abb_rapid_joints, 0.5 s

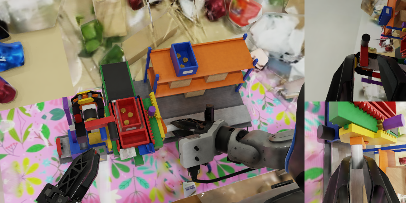R joints -43 -39 79 -21 -1 40 -12, 246 10 70, 60 56 -57, 71 -4 71, 12. L joints 26 57 16 1 58 -59 49, 185 186 198, 68 -72 13, 0 -18 -98, 27. Camera 20 194 715, 40 -21 -89, -28 -95 10
T_ROB_R: MoveAbsJ [-43.2,-38.7,79.5,-21.3,-1.1,40.0,-11.9], vmax, fine, tool0;
T_ROB_R: g_MoveTo 12.5;
T_ROB_L: MoveAbsJ [25.9,57.4,15.5,0.8,58.3,-59.4,49.2], vmax, fine, tool0;
T_ROB_L: g_MoveTo 27.5;

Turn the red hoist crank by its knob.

T_ROB_R: MoveAbsJ [-43.1,-38.7,79.4,-21.5,-1.3,39.6,-12.1], vmax, fine, tool0;
T_ROB_R: g_MoveTo 8.3;
T_ROB_L: MoveAbsJ [25.1,56.9,14.3,-0.8,57.7,-58.6,47.3], vmax, fine, tool0;
T_ROB_L: g_MoveTo 27.3;
